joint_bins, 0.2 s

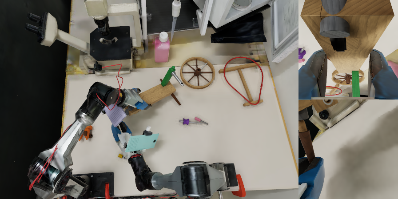R joints 89 112 -47 80 -64 147, 252 116 65, 89 32 -31, 7 -78 -62, 12. L joints -31 97 -86 -7 65 -13, 339 -5 133, 20 -33 -92, 87 50 1, 69. Camera 46 -24 984, 32 -1 -95, -7 -100 -1

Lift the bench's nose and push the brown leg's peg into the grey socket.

128 127 129 128 128 128 0 128 128 128 128 128 128 56
